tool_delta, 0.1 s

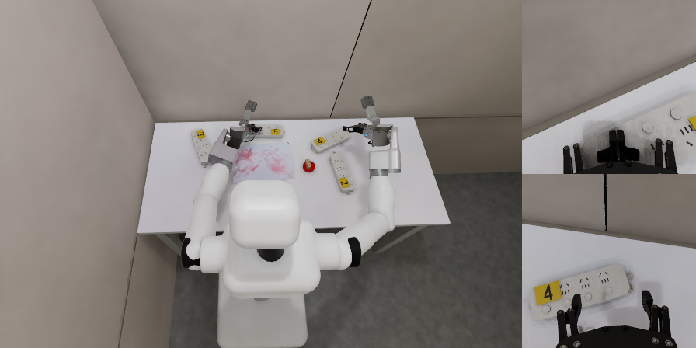R 436 1090 816, -17 71 68, 97 0 24, 72. L -30 1208 907, 27 64 72, 93 0 -36, 0. Camera 1250, 1 89 46, 100 -1 0

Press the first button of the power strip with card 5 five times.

R500499500500500500501 L495501502500499500500
